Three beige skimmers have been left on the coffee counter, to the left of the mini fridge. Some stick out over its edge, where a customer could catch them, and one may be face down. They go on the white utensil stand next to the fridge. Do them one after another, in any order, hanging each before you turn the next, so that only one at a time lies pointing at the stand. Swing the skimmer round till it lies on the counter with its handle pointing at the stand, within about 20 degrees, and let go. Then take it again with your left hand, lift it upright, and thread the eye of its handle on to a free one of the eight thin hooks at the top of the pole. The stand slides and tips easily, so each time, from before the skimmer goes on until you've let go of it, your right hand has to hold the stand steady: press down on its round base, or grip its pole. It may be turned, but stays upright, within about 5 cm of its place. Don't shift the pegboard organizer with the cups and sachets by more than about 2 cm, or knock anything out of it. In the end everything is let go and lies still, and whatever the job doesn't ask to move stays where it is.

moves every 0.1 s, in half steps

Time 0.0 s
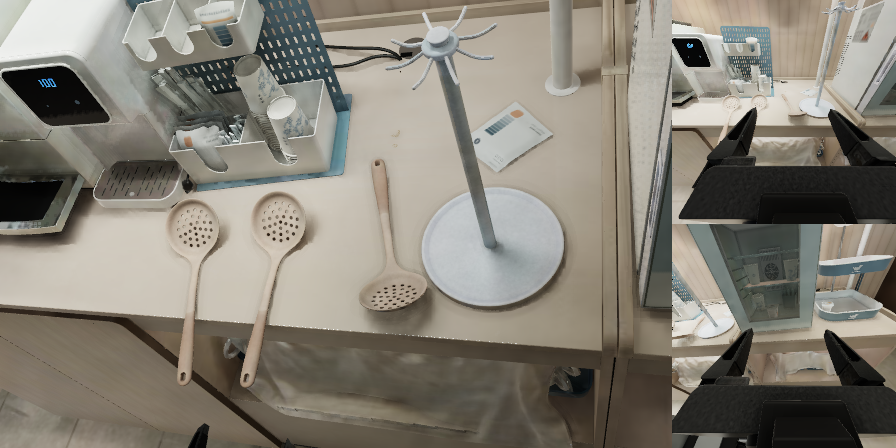C552 R585656266520500598597511480092 L426653301521497598598501479092

L492492512484492508500
L485484522470484517500
L464474559447474523500
L454474579435470526500
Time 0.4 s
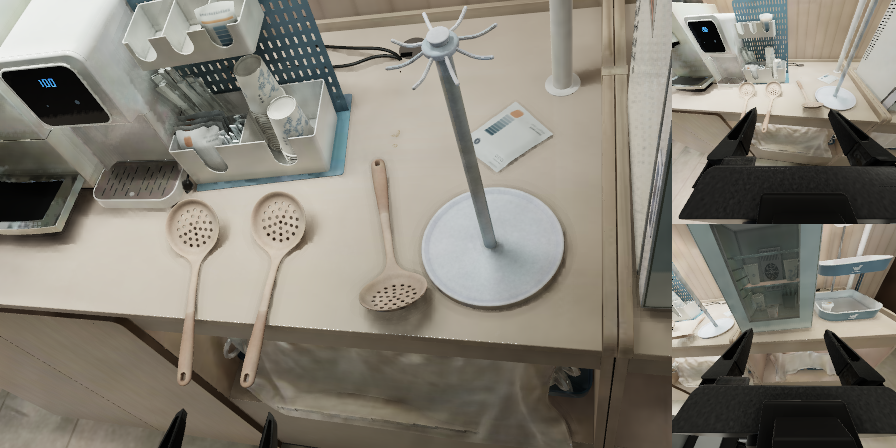C552 R585656266520500598597511480092 L421650308509521597599509489092

L482482565448490517500
L440494582452474507500
L429504600446476507500
L421522610444480503491
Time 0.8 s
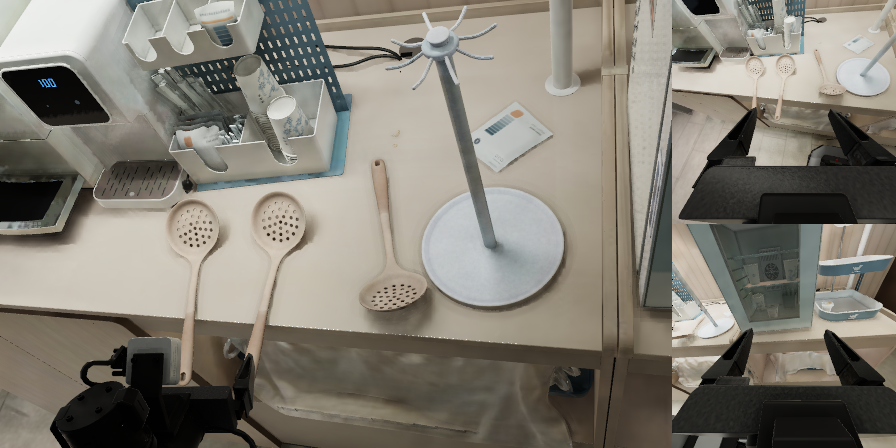C552 R585656266520500598597511480092 L412649325495554584599514497090

L421536608450486501491
L417554596456486497486
L416564590460488495490
L416576576464490493486
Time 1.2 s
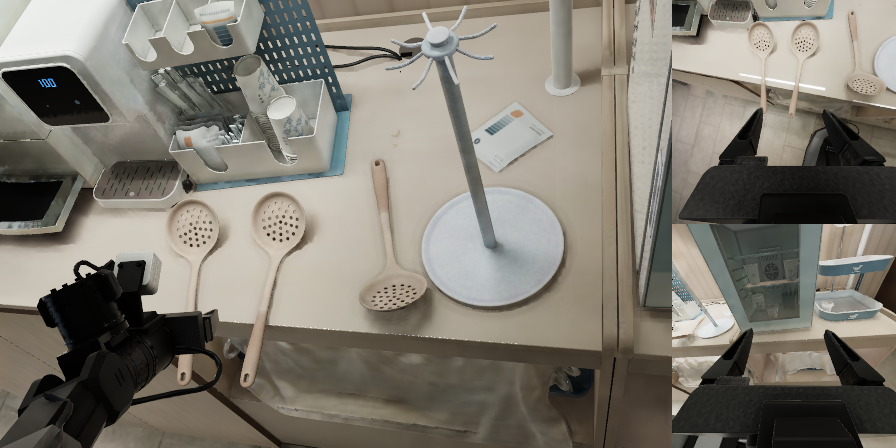C552 R585656266520500598597511480092 L397659343490576565599513501073

L416584570468492491491
L418594558470492489488
L419600552472492489492
L423608540474494489489
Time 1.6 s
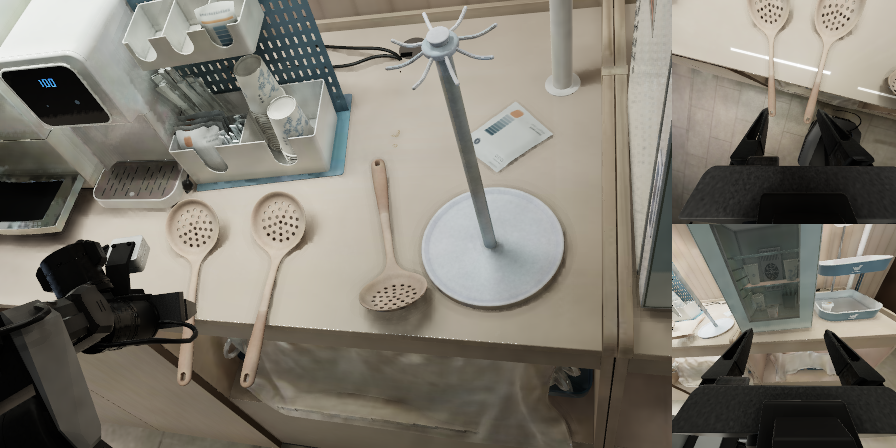C552 R585656266520500598597511480092 L382678354492587548600508503059

L427612532476494489493
L433616522478494489490
L436616520480496489493
L460596515488498492500
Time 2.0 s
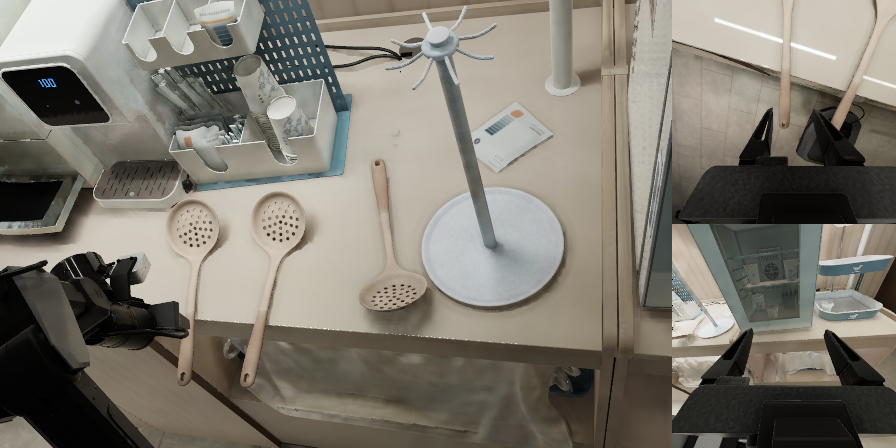C552 R585656266520500598597511480092 L371699358497594534600501505048

L480578513496498496500
L494538508
L498514502
hold
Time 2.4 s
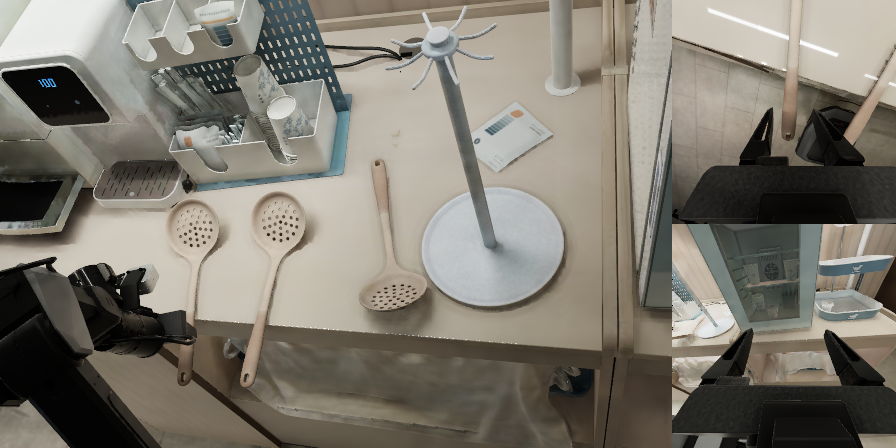C552 R585656266520500598597511480092 L369707359498594533600500506048

L498496502
L498496502
L498496502
L498496502
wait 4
L500508502
L498516506500502500500
L498532508500504500500
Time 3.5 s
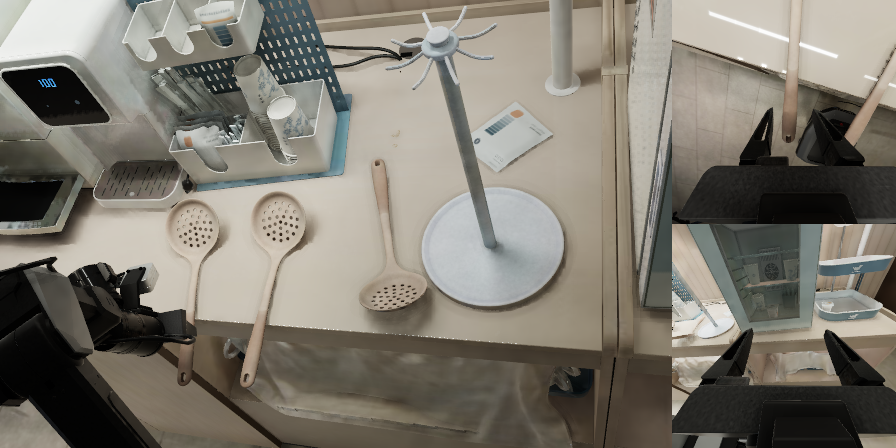C552 R585656266520500598597511480092 L369708360498594534600501505048

L498544510500506498500
L498542510
L498536510
L498528510
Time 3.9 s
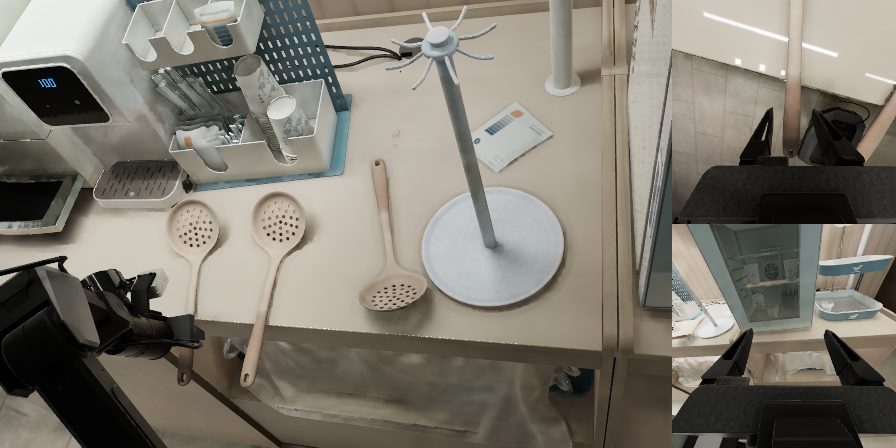C552 R585656266520500598597511480092 L369715362499594534600500503048

L500524508
L500516504500502500460
L500508502500502500460
L500502502500500502465
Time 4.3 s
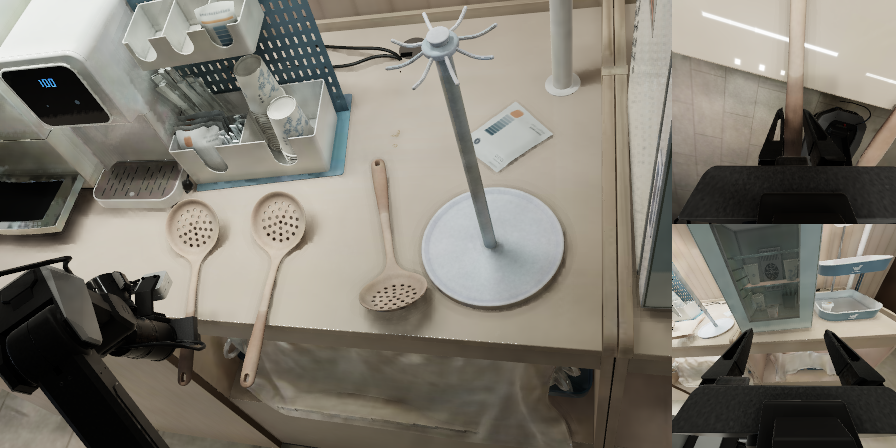C552 R585656266520500598597511480092 L369717363500594534600499502023

L500500502500500502478
L500500502500500502478
L500502502500500500478
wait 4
R498478514496496506485 L500486502
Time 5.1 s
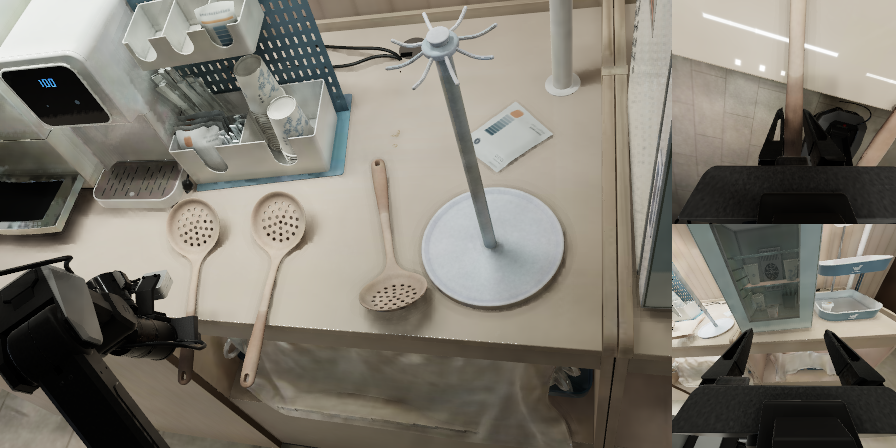C552 R585656266520500598597511480089 L369717363500594534600500502023

R499456530490494512485 L500472502500496500490
R492430560482490518467 L500470514500476500490
R490414580481484523474 L501470530502456502490
R507444556486502516485 L503480526502472502490
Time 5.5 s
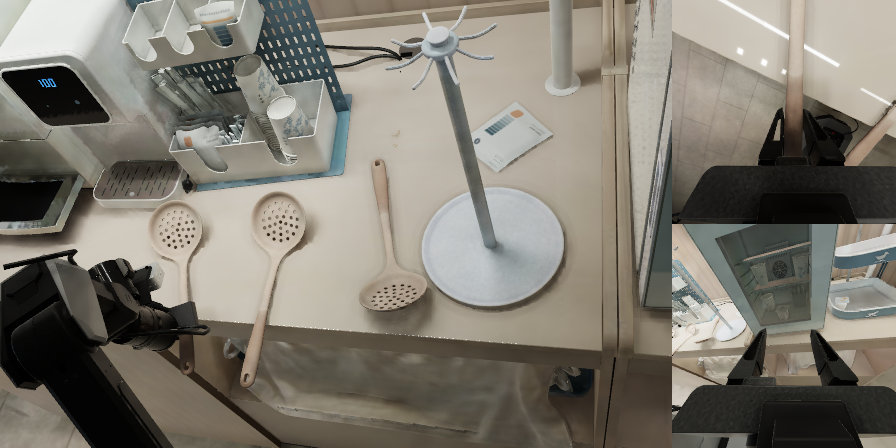C552 R585644277514512598596522484055 L369714365494594532598499522023

R482458569486496510476 L505484528502472502490
R449460595484486512478 L503484532502454502490
R425460628480482513470 L505486538500446502490
R422474634480486511480 L511490540500448500490
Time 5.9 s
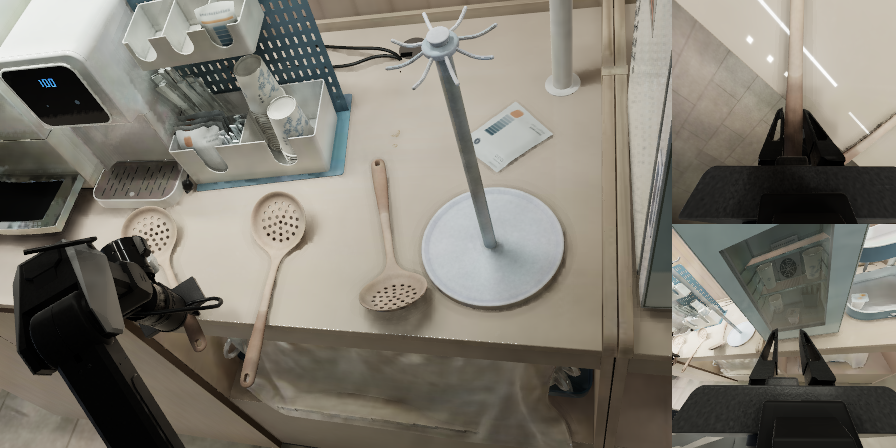C552 R578637294507522597595529486020 L370712371483594528585500553023

R423500620482490508475 L507492540500448502490
R421510612484492506484 L505494538500446502490
R413526602486494504500 L507494540500448502490
R407536597488494504500 L507496540500448502490
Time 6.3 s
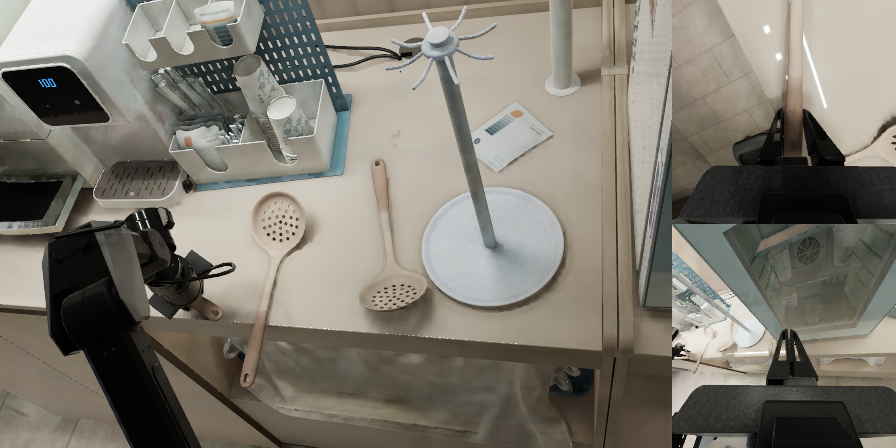C552 R563639315502532595594532487000 L371711378472594519556500583023

R400550587488494502500 L505496540500446500490
R400556581490494502500 L505496538500446500490
R398564569490494500500 L503500536500450502490
R398572559490496500500 L505506534498456502490
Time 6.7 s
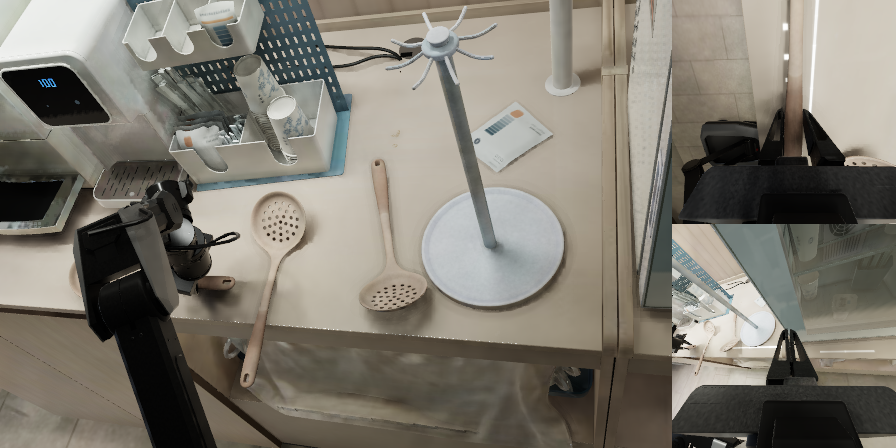C552 R544651330499539592593533487000 L372711385467594508521499598023

R395580549492494500500 L503516520498476500490
R395586543494494498500 L500526508
R401594533494496498500 L500518496
R403596525494496498500 L500508494
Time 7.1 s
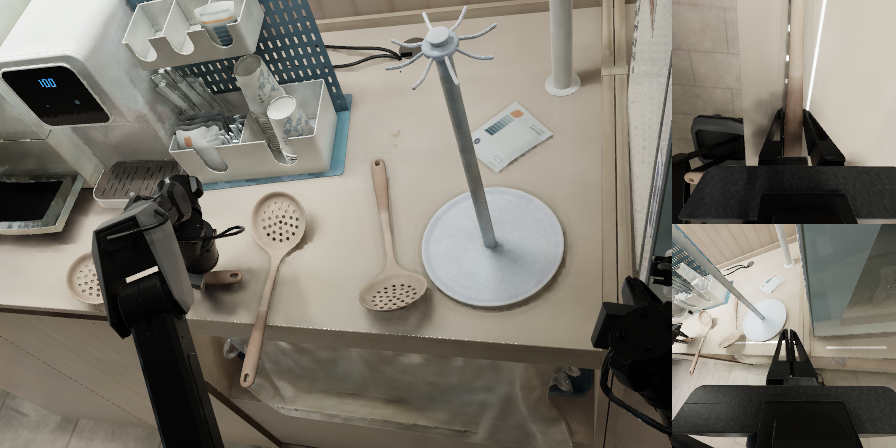C552 R526667338497543590594532487000 L372714388466594505515500599023

R406602512494496498500 L500502494
R408606506496496498500 L500502494
R412608504496496496500 L500502494
R414606506496496496500 L500502494
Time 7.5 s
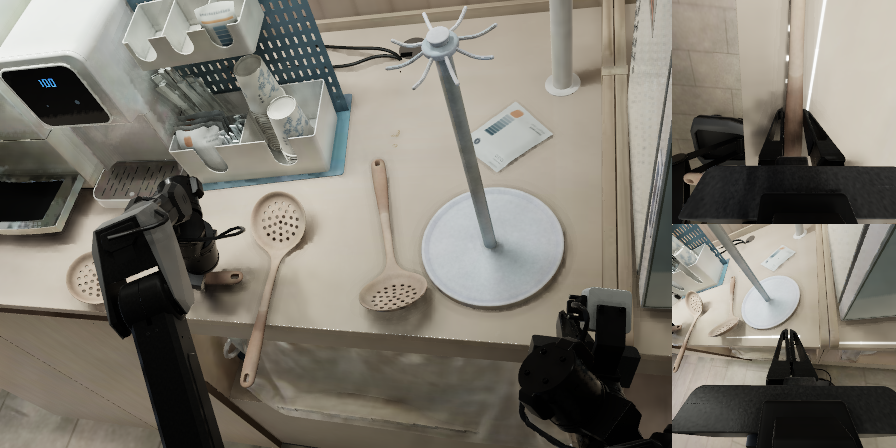C552 R509687339497546589595530488000 L372714388466594505515500599023

R437584536
R458566563
R480542581
R494530586
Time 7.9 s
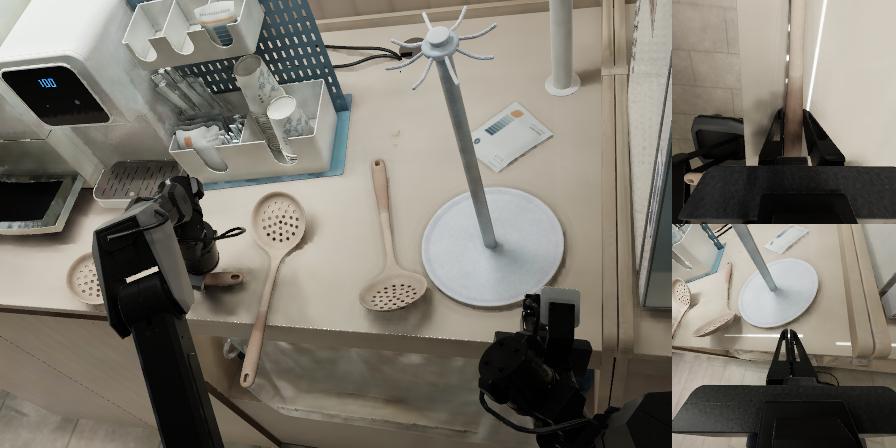C552 R501699350495547588595529489000 L372714387466594505515500599023

R498522578
R500520570
R499514540
R500506516
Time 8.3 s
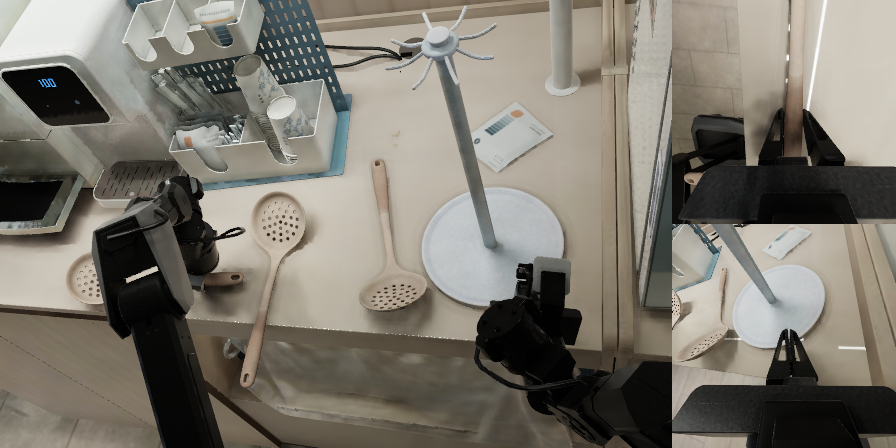C552 R501703360496546589595530489000 L372714387466594505515500599023

hold
hold
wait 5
L500498500500500502526
L500498500500500502526
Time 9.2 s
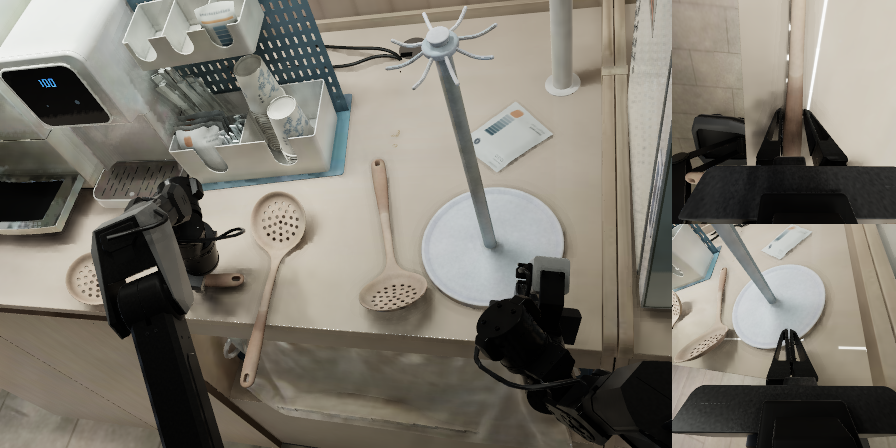C552 R501703360496546589595530489000 L372714387466594505514500599034

L500500502500500500521
L500500504502500500505
hold
hold
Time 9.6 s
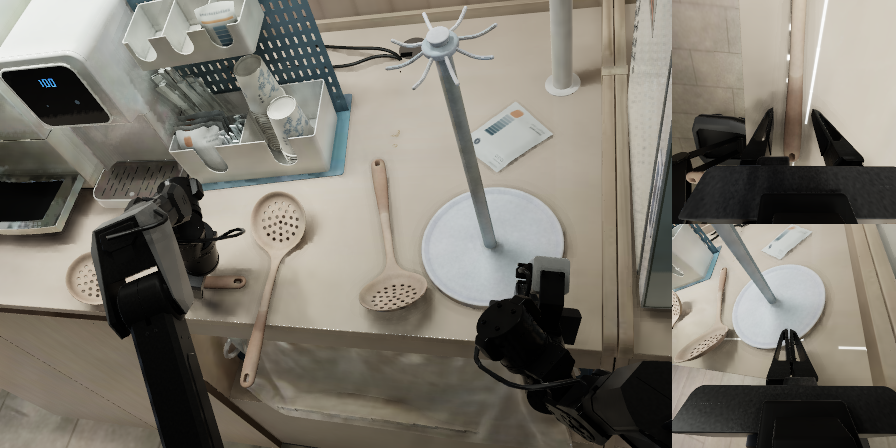C552 R501703360496546589595530489000 L372714387466594505514500599047

hold
L502480502
L506462500
L510440500496512502500
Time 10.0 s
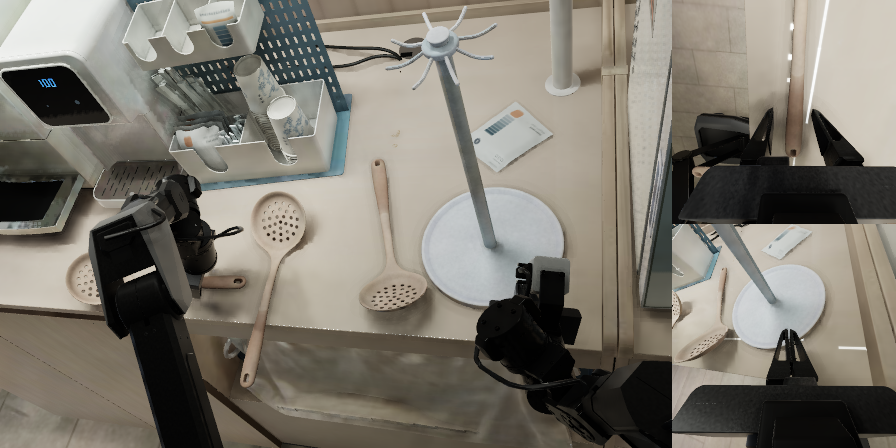C552 R501703360496546589595530489000 L373711386466594504516502599047

L512426504494522502500
L512450504482556502500
L510478504470586505500
L508498500464594505500
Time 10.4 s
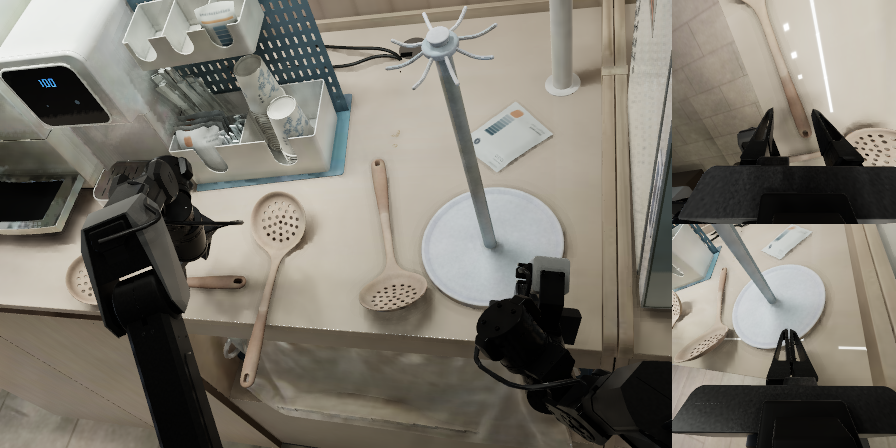C552 R501703360496546589595530489000 L374702386465594505558517580047

L508502500462594505500
L508502502464594505500
L508500502466594503500
L510500500464594503500
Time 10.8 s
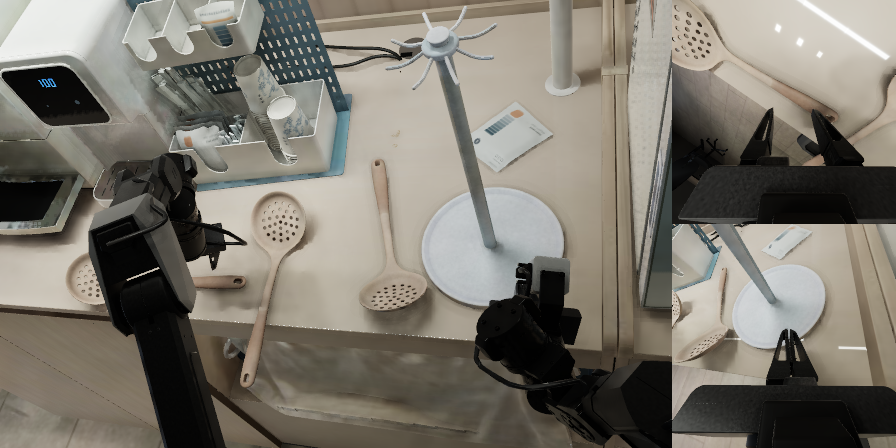C552 R501703360496546589595530489000 L375703386465594503593534517047

L510500500464596503500
L510502502466596503500
L510502500466596503500
L508500500466594503500
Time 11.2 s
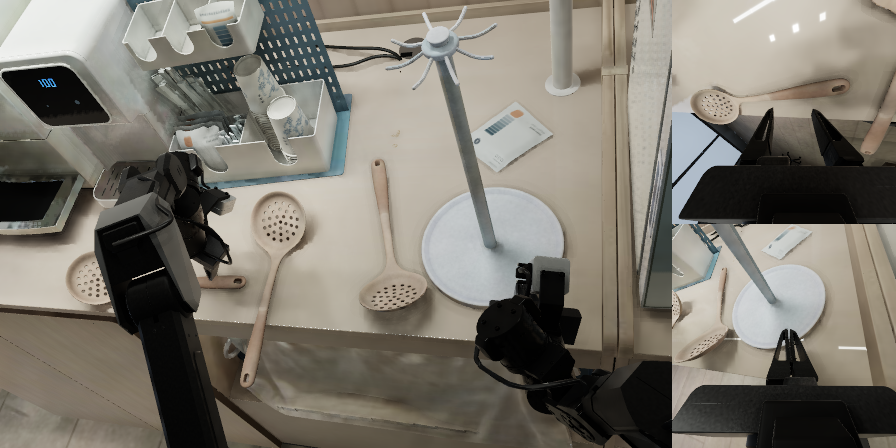C552 R501703360496546589595530489000 L376703386465594504577531444047

L510502500466594503500
L510506502466596503500
L508510500466596503500
L506518502466596503500
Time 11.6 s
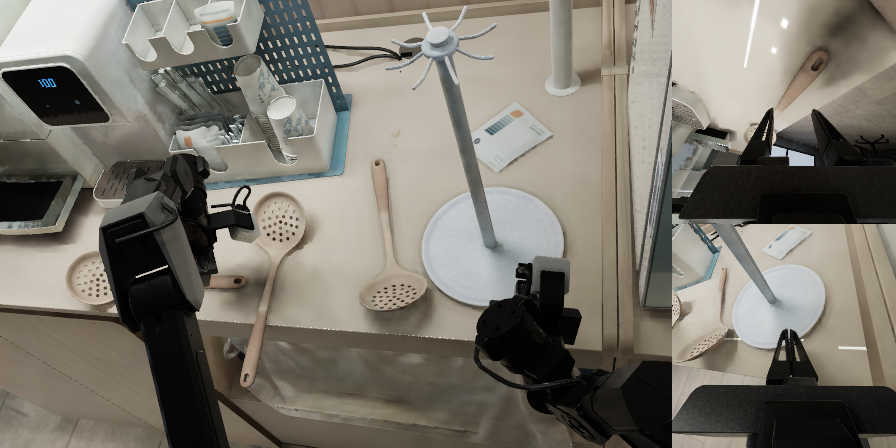C552 R501703360496546589595530489000 L377704386465594504518511402047

L506522500466596503500
L506516500482554500500
L506508498496512500500
L502498502
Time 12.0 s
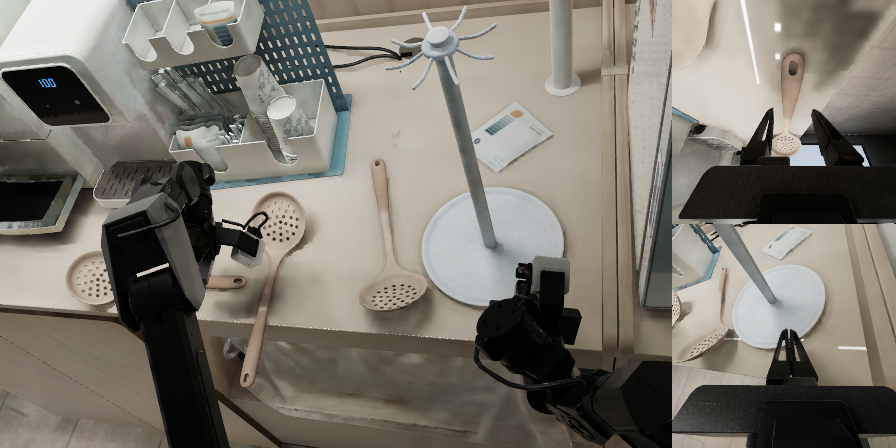C552 R501703360496546589595530489000 L377707386466594504486499401047

L502496504
L502498502
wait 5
L498504502
L498512502
L496516502
L496518500
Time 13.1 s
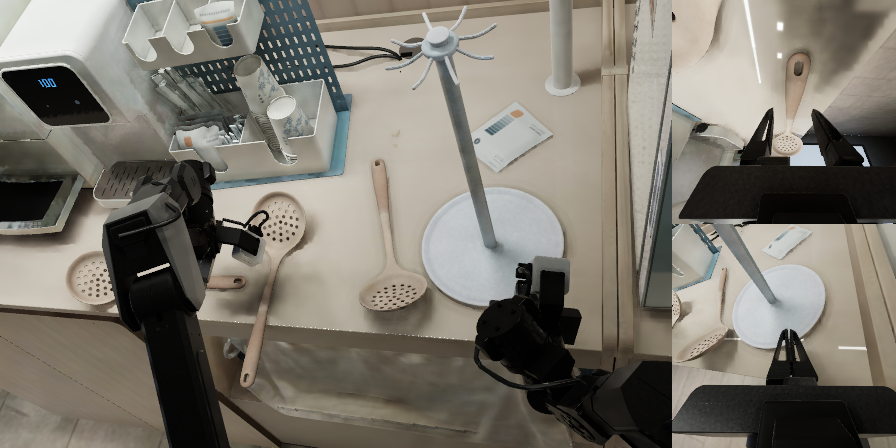C552 R501703360496546589595530489000 L377708387466594506486501401047

L494518498
L494518498
L494518498
L492520498
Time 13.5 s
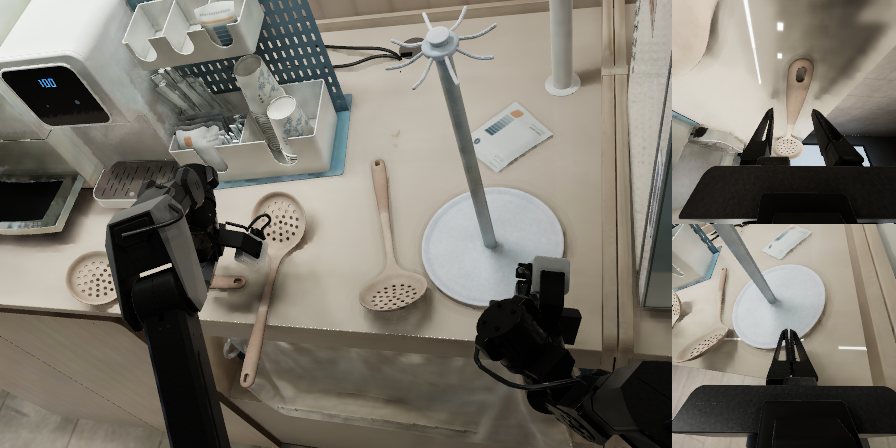C552 R501703360496546589595530489000 L377711387466594506486501401047

L492518496
L492518496
L492518498
L492520498
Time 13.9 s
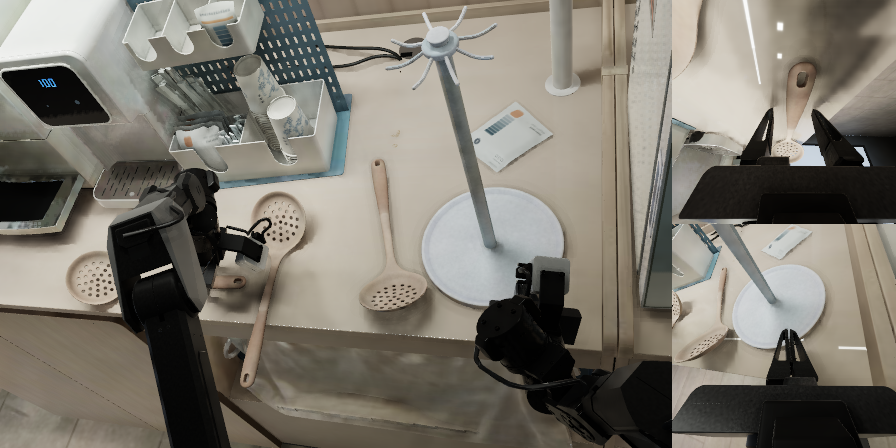C552 R501703360496546589595530489000 L376713387466594506486501401047

L494518496
L496516496
L496518496
L496524496
